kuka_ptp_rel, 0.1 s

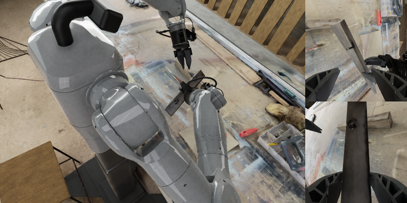R joints -71 -39 45 -117 109 34 -29, 371 -21 113, 33 67 -67, 23 -74 -63, 43. L joints -24 -59 56 -81 -143 47 -22, 437 63 179, -12 -64 -76, -25 -72 64, 54. Camera -105 -416 840, 36 49 -79, 81 -59 1

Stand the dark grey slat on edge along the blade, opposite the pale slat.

R: PTP_REL {A1 -2.27, A2 -0.31, A3 0.67, A4 -2.05, A5 0.74, A6 -5.05, A7 -2.90}
R: GRIP(0.0)
L: PTP_REL {A1 -0.72, A2 0.74, A3 0.62, A4 -2.17, A5 -3.65, A6 -1.33, A7 2.09}
L: GRIP(54.9)
